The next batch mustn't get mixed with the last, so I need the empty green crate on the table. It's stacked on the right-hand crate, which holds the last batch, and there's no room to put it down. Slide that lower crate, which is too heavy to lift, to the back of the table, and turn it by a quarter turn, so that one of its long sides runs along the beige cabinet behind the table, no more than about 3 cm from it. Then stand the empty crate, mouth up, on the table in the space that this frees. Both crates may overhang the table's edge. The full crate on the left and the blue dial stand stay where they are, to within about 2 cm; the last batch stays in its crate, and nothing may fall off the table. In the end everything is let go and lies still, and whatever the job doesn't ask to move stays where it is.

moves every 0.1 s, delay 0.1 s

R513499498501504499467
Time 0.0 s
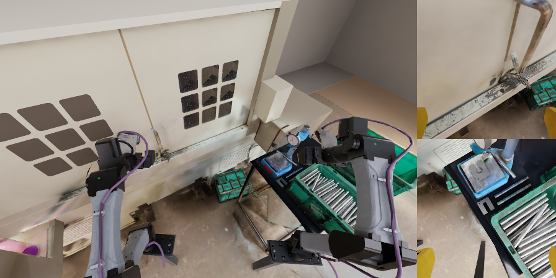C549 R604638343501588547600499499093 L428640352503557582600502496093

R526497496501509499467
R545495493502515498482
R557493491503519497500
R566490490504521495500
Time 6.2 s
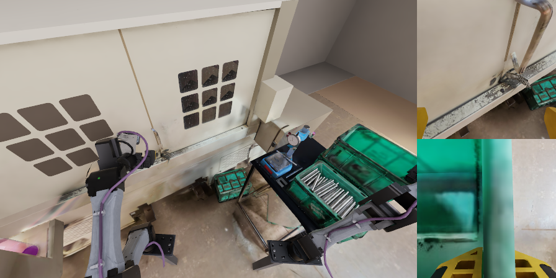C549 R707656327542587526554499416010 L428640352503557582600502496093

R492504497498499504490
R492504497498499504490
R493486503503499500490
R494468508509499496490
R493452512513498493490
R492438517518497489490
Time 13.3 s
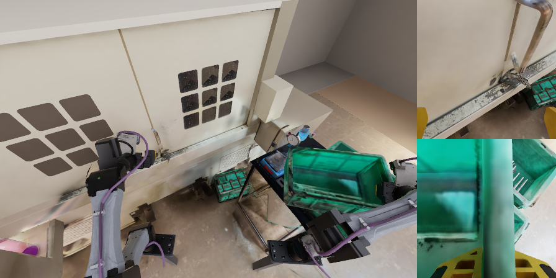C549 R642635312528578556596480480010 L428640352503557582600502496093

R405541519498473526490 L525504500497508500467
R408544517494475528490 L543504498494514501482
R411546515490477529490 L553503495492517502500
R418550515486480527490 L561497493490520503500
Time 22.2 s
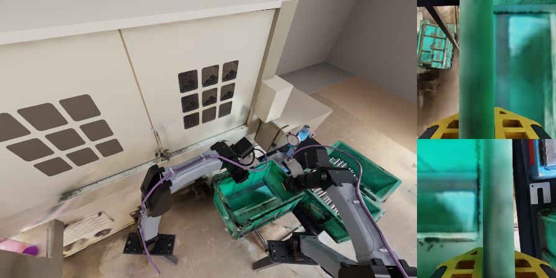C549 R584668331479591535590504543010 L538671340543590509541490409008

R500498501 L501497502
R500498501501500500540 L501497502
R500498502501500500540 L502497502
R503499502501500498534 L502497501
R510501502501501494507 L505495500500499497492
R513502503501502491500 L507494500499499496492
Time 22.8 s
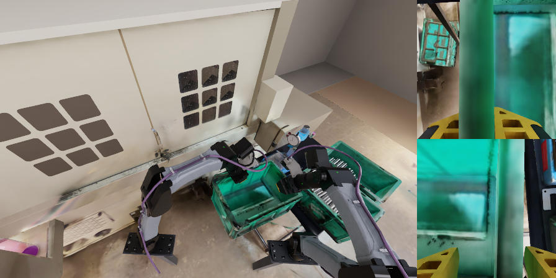C549 R580667331471589535589512545053 L537671340541591510540493408008

R515502503501502490500 L507494499499499496492
R516502503501503490500 L508493499499499495492
R516502503501503490500 L508492499499499495492
R519484498501503489500 L508492499499499494492
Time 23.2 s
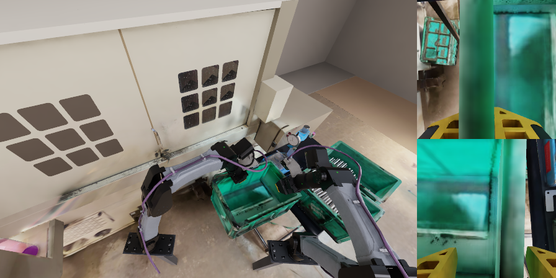C549 R579667331469589535588513545054 L537672340540591511540493408008

R521465494501502489500 L508492499499499494492
R535458499501510489496 L508491499499499494492
R548466502499516489500 L508492499499499494492
R560489510495524489500 L508492499499499494492
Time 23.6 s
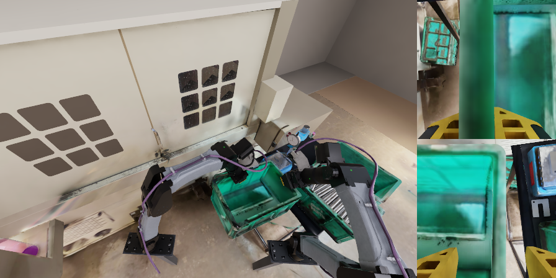C549 R583653333471585544591510541052 L537672341540591511540493408008

R565501517494527489500 L508492499499499494492
R569508523495530489500 L508492499499499494492
R573509527497532488500 L508492499499498494492
R580509531499534486500 L508492499499498494492
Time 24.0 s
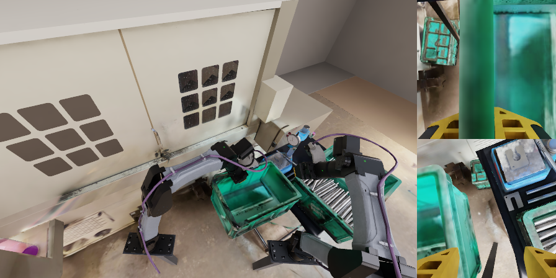C549 R599651339482586547598513513051 L537672341540591511539494408008

R585508533501536485500 L508492499499498495492
R589510534501537484500 L508492499499498495492
R592512533501538483500 L508492499499499495492
R593514535501539483500 L508492499499499495492
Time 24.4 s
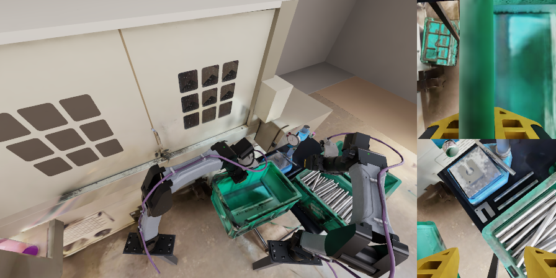C549 R617655349497586551598513483051 L537672341540591511539494408008

R594515535501540483500 L508492499499498495492
R593515538501540482500 L508492499499498495492
R592515539501541481500 L508492499499498495492
R587513541500541480500 L508492499499498495492
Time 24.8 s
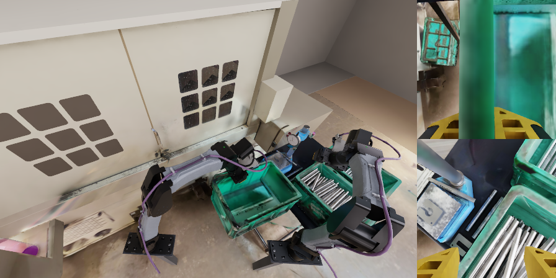C549 R636662361514586549588511454051 L537672341540591511539494408008

R583512540500541480500 L508492499499499495492
R573509537500538480500 L507492499499499495492
R564507532500535480500 L507492499499499495492
R551504526499530480500 L506493499499500495492
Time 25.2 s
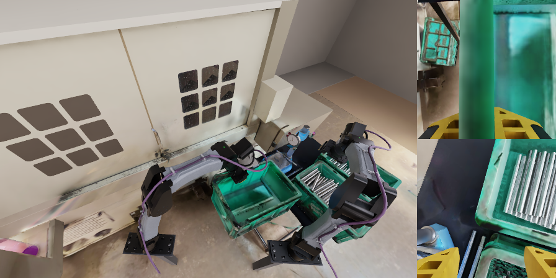C549 R653668375532584543571508430051 L537672341540591511541493409008

R543502522498526480500 L506493498499500496492
R536500510497521482500 L506493498499500496492
R531498500496516483500 L506493498499500496492
R527497493495513485500 L506493498499500496492
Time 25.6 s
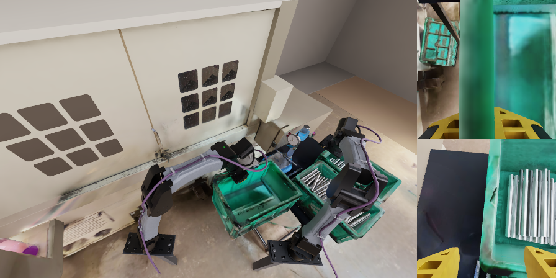C549 R657670382541582540562508422051 L537672341541591511541493409008

R525496493495511485500 L506493498499501496492
R524497494494510485500 L506493498499501496492
R524497494494509485500 L506493498499501496492
R524497494494509485500 L506493498499501496492
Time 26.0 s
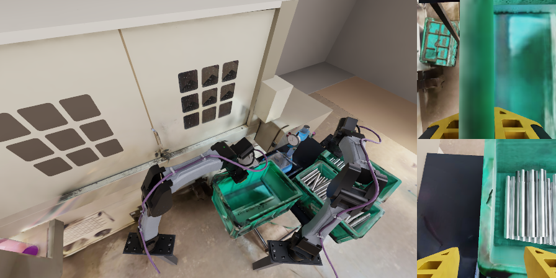C549 R658670381542582539560507420051 L537672341541591511541493409008

R523498494494509486500 L506493498499501496492
R523498494494509486500 L505493498500501496492
R523498494494509486500 L504494499500500497492
R523498494494508486500 L503495500
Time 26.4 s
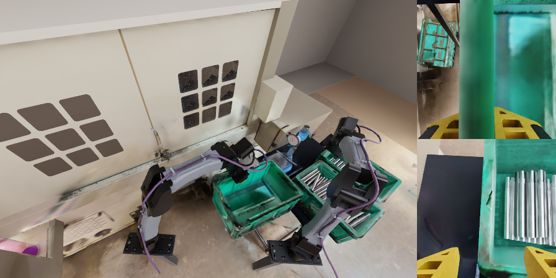C549 R658669382542581539560508420051 L538671340542590510540491409008

R523499493494508486500 L502495500
R521499493494508486500 L502495500
R521498493494508486500 L502495500
R520499492494508487500 L501496500
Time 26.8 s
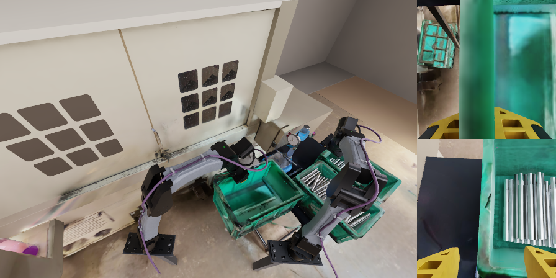C549 R659669382544581539559507420051 L538671340543590510540491409008

R519499492494507487500 L501497500
R519499493494507487500 L501497500
R519499493494507488500 L501497499
R519500492493507488500 L501497499
R519500492493507488500 L501497499
R519500492493507488500 L501497500
R518500492493507488500 L501497500
R518499492493507488500 L501497500
R517499492494507488500 L501497500
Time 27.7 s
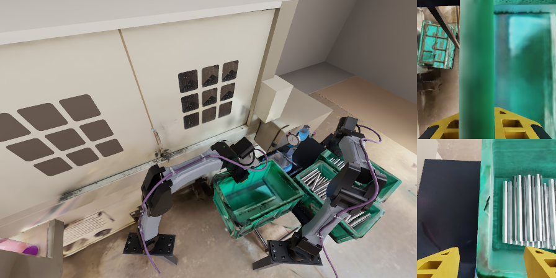C549 R660669382545581539558506419051 L538671340543590510541491409008

R516498491494507489500 L501497500
R516497491495506489500 L501497500
R516498492495506489500 L501497500
R516498492495506489500 L501497500
R516498491495506489500 L501497500
R516498491494506489500 L500497500
R516498491494506489500 L500497500
R515498491494506489500
R515498491494506489500
R515498491494506489500
R515498491494506489500
R515498491494506489500
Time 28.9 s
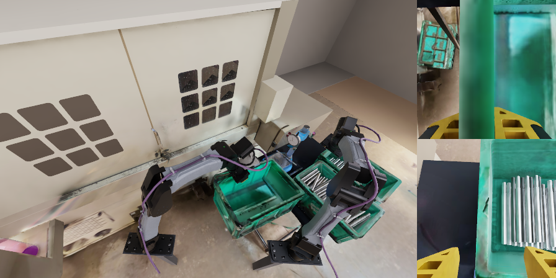C549 R660669382546580538558505419051 L538671340543590510541490409008

R515499491495506490500
R514499492495505491500
R512500493496505493500
R511500493496504494500
